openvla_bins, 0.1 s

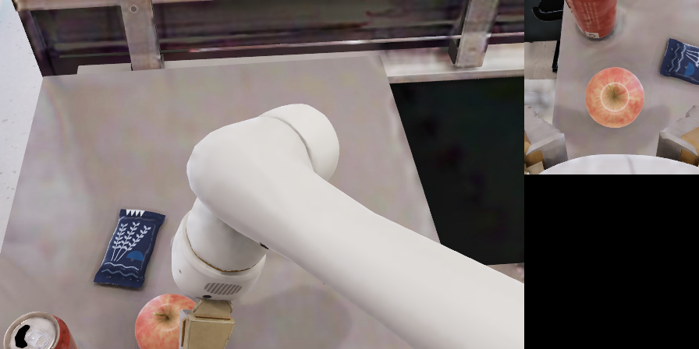R -93 158 650, -41 63 66, -14 -76 63, 159. Camera 675, 0 -63 -77

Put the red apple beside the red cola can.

133 120 120 128 129 128 255
